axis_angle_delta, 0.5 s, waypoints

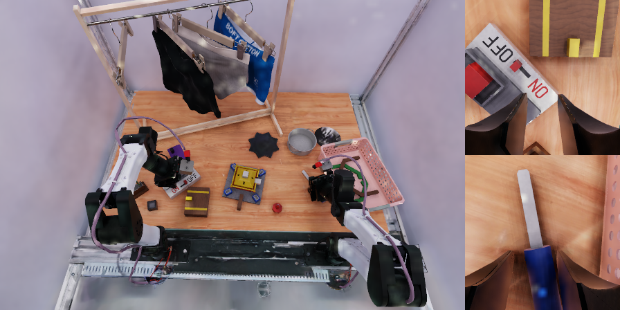R 251 -274 20, 74 22 -64, 32 -95 5, 43. L 222 260 112, -2 -55 -83, -100 0 2, 31. Camera -165 40 956, 51 2 -86, 2 -100 -1

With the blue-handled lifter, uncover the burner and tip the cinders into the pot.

right position: 0.0 -0.1 -0.1; rotation: -0.09 0.39 -0.92 1.7; gripper: 4.3
left position: -3.1 -1.8 -2.6; rotation: -0.94 -0.17 -0.30 5.4; gripper: 3.0
